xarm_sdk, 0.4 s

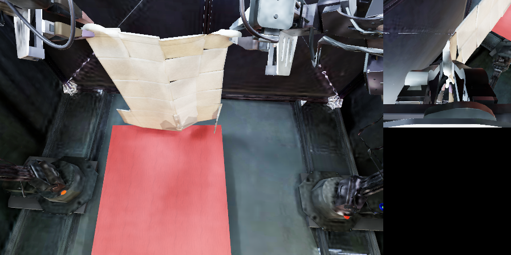R 194 -44 553, 43 72 -55, -78 -1 -63, 11. L 191 232 552, 41 -62 -67, 86 3 50, 11. Camera -154 21 848, 45 1 -89, 6 -100 1
right.set_servo_cartesian([193.9, -44.5, 553.0, -130.9, 33.6, -56.8])
right.set_gripper_position(161)
left.set_servo_cartesian([191.0, 232.0, 552.0, 143.2, 33.2, 69.7])
left.set_gripper_position(160)

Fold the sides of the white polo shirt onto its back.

right.set_servo_cartesian([201.0, -40.9, 550.3, -130.1, 32.8, -55.4])
right.set_gripper_position(0)
left.set_servo_cartesian([195.2, 230.2, 550.1, 143.5, 33.6, 69.5])
left.set_gripper_position(0)
